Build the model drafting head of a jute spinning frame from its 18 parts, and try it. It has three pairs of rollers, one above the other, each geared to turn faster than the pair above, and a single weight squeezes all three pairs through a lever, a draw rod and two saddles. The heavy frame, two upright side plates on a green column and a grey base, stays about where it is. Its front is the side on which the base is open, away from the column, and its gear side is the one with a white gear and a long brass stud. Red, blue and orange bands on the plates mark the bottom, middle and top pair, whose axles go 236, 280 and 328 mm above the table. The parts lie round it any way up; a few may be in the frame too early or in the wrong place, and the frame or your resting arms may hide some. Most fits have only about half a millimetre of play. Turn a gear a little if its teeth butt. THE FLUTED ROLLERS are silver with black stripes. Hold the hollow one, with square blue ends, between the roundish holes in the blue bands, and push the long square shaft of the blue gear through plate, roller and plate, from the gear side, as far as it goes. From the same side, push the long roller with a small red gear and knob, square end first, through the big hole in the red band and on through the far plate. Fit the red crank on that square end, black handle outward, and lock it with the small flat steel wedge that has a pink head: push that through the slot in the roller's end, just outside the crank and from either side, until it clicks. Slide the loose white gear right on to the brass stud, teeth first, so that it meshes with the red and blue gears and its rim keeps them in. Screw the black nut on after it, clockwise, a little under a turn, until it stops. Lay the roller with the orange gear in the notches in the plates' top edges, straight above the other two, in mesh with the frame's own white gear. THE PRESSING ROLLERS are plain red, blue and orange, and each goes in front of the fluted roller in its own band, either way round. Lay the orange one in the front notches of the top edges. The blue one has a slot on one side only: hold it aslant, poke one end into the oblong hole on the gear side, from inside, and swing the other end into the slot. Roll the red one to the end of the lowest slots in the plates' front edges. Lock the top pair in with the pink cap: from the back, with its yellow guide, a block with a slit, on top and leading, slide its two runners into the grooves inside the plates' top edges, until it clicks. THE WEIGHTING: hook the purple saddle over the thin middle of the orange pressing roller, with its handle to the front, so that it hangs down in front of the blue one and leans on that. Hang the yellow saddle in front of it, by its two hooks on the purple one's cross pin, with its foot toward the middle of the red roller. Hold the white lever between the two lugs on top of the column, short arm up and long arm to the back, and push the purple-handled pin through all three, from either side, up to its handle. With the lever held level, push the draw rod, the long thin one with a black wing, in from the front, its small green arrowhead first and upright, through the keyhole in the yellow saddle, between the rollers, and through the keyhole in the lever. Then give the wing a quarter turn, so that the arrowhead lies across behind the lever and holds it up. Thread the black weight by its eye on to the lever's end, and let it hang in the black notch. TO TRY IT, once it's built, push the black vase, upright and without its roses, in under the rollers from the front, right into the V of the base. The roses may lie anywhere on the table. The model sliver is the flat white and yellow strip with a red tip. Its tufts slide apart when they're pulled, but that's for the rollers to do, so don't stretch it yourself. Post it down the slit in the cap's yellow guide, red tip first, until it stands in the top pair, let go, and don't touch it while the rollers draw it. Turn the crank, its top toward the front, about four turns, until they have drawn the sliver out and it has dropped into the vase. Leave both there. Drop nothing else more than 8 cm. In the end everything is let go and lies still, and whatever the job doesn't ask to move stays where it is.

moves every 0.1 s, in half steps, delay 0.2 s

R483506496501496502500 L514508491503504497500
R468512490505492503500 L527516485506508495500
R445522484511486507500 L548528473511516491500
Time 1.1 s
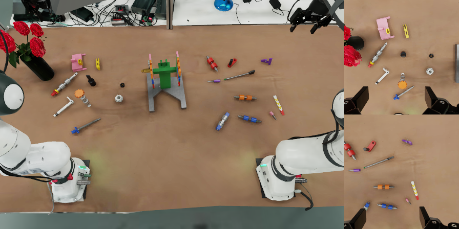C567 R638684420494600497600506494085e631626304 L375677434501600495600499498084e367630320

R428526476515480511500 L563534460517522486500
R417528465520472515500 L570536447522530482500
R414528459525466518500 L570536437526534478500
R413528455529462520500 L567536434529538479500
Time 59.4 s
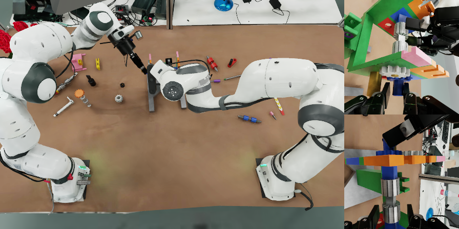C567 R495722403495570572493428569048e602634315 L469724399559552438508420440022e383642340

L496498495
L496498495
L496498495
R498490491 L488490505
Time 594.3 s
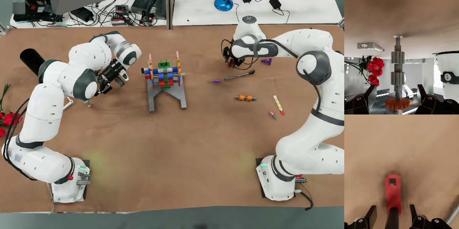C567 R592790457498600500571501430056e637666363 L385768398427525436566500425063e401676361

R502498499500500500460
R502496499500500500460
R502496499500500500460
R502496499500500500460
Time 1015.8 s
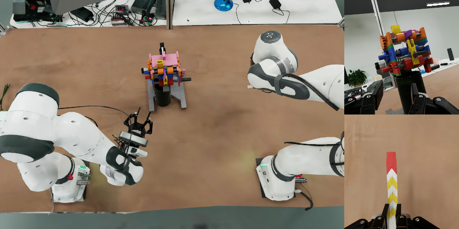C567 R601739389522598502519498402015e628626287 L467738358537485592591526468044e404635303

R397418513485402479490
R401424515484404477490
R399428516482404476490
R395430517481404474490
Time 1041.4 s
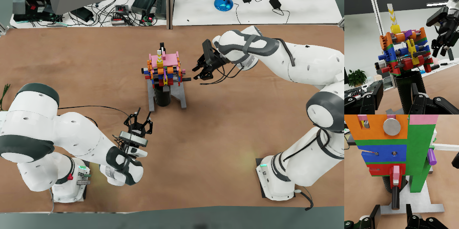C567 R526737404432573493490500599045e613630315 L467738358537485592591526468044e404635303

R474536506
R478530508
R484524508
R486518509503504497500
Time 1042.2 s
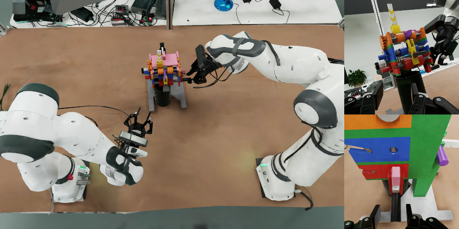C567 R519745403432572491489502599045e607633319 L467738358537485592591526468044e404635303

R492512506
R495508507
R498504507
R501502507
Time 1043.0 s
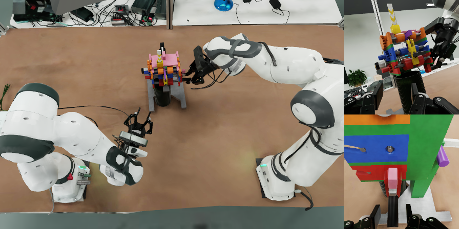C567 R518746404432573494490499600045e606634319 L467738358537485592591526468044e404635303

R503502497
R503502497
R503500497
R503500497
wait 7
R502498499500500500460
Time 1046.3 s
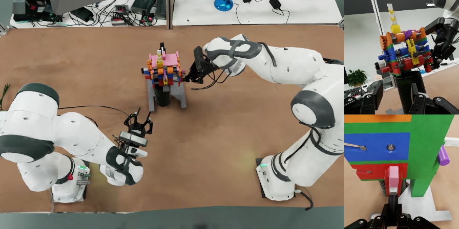C567 R518747404432573494490499600017e606634319 L467738358537485592591526468044e404635303

R495490541
R493486548
R492482553
R491476555
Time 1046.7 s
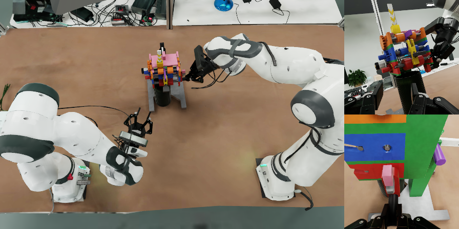C567 R518746406432573495491499600017e606634320 L467738358537485592591526468044e404635303

R492472553
R491466549
R493464545494498499490
R493470532493498501490
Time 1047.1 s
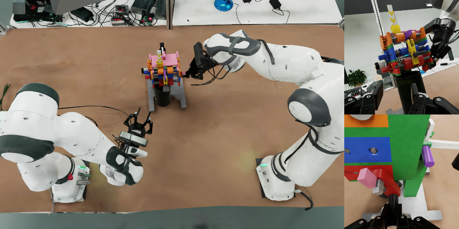C567 R518745411433574496491497600017e605635321 L467738358537485592591526468044e404635303

R494478521493496501490
R495488509493496501490
R495496504493496498490
R496500501493496498490
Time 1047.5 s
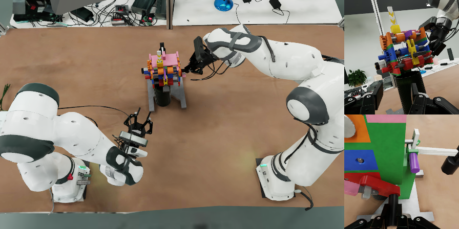C567 R518741415432573497492496600017e605635322 L467738358537485592591526468044e404635303

R497502500492496496490
R497502500492496496490
R497502500493496498490
R497502500493496498490
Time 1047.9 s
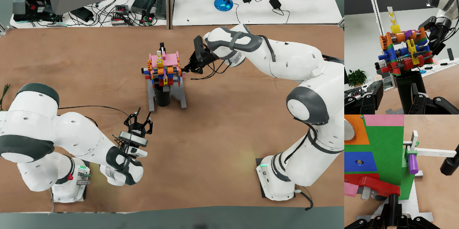C567 R518740415432573497492496600017e605635322 L467738358537485592591526468044e404635303

R497502500493496498490
R497502500493496498490
R497502500493496498490
R497502500493496498490
R497504500493496498490
R496504498494496499490
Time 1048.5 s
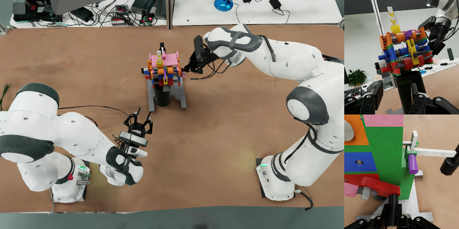C567 R518740415432573496491497600017e605635322 L467738358537485592591526468044e404635303

R496504498
R496504498
R496504498
R496504498
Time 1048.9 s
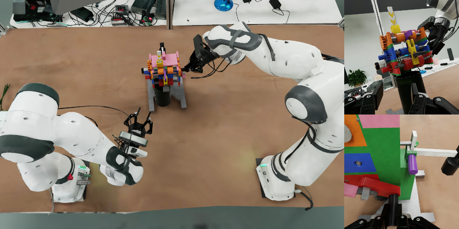C567 R517740415432573494490499600017e605636323 L467738358537485592591526468044e404635303

R497490505
R496476511
R497462513
R496452511
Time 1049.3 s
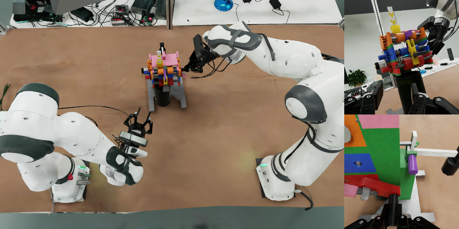C567 R517739416432573493490500599017e605636323 L467738358537485592591526468044e404635303

R498446504
R497442497
R500440487
R502442480
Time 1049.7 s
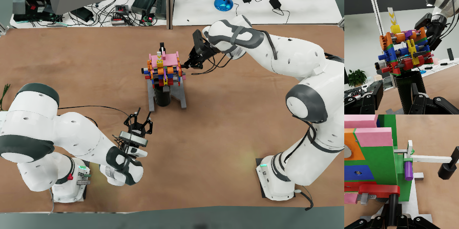C567 R517733417433574492489501599017e606635323 L467738358537485592591526468044e404635303

R503448469
R505454462
R505460456
R507464450
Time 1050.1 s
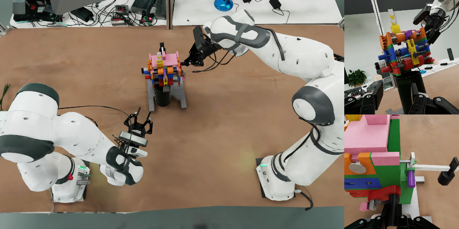C567 R517726414433574491488501599017e609633320 L467738358537485592591526468044e404635303

R506474445
R510482443503506500490
R510492443504506499490
R510500443506506501490
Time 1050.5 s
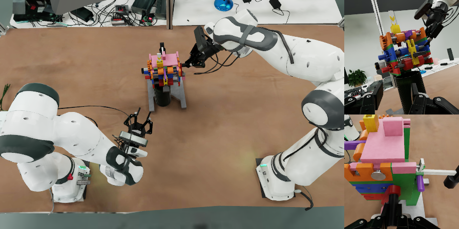C567 R517722408433573490487502599017e613631315 L467738358537485592591526468044e404635303

R508510444506506501490
R509518445506506501490
R507526450506506501490
R507532455504506502490
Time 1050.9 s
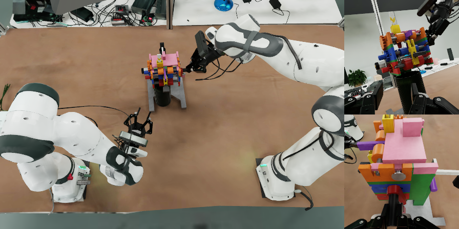C567 R518723400433574490487502599017e616629311 L467738358537485592591526468044e404635303

R506538464505506503490
R506542469505506503490
R503546479507506505490
R503548487507506505490
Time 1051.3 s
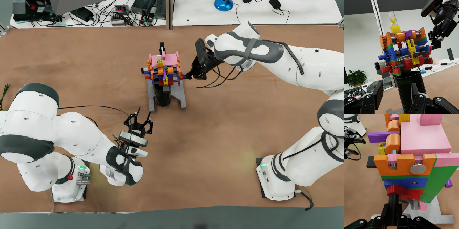C567 R519728394434575489488503599017e618628309 L467738358537485592591526468044e404635303

R502552496507504505490
R503558503507504505490
R500562513505504503490
R499564521507504502490
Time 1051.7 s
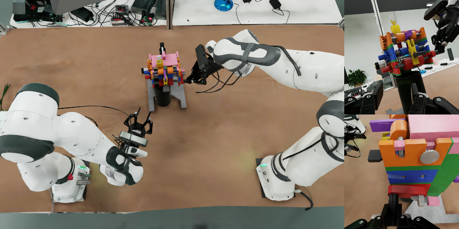C567 R519733392433574490488503599017e616628309 L467738358537485592591526468044e404635303

R498560533507504502490
R497554544507504502490
R497548552506504501490
R496542561506504501490
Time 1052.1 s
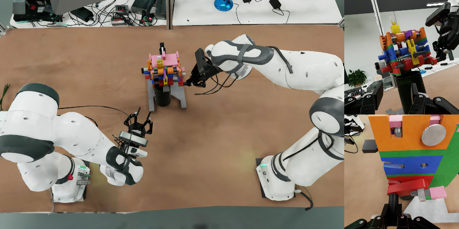C567 R519740394433574490488502599017e613630313 L467738358537485592591526468044e404635303

R494532568505504503490
R493522573505504503490
R493510576507504505490
R491500577507504505490
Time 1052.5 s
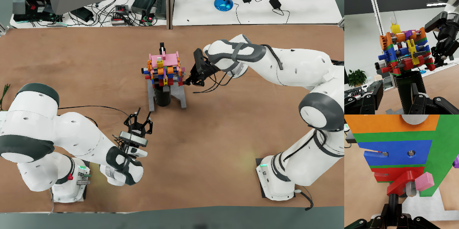C567 R519745399434575490488503599017e609632317 L467738358537485592591526468044e404635303

R493486576507504505490
R492476575507502505490
R491466567507502505490
R490456563505502503490
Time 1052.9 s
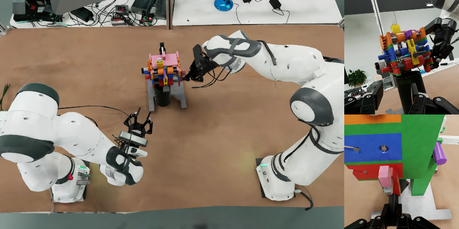C567 R518746407434574491489502599017e606635322 L467738358537485592591526468044e404635303

R492448553
R493442545
R494438531
R495438519
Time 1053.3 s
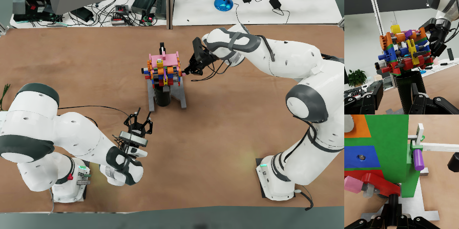C567 R517741415433574493490500599017e605636324 L467738358537485592591526468044e404635303

R497440505
R500442497
R501442486
R503444479
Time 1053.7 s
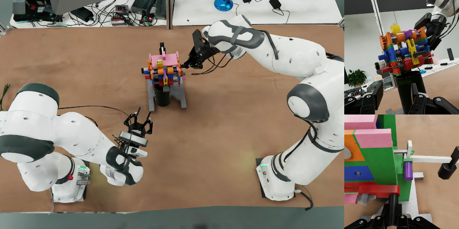C567 R517733417433574492489501599017e607635323 L467738358537485592591526468044e404635303

R504448471
R506454464
R505462456
R506466451
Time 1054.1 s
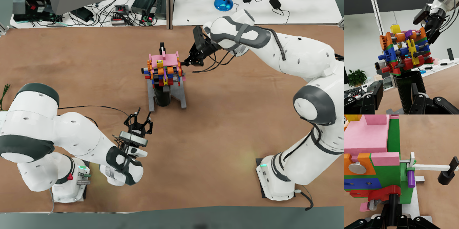C567 R517726414433574491489501599017e610633320 L467738358537485592591526468044e404635303

R508474444
R508480441
R508492441504504502490
R508500441506506501490
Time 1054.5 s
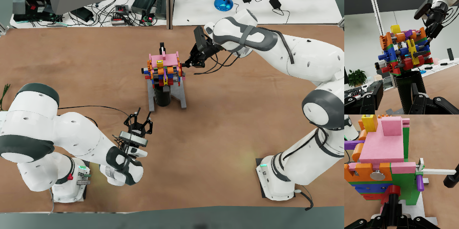C567 R517722408433574490488502599017e613631315 L467738358537485592591526468044e404635303

R508508447506506501490
R507514452506506501490
R506514461504506502490
R505510475504506502490
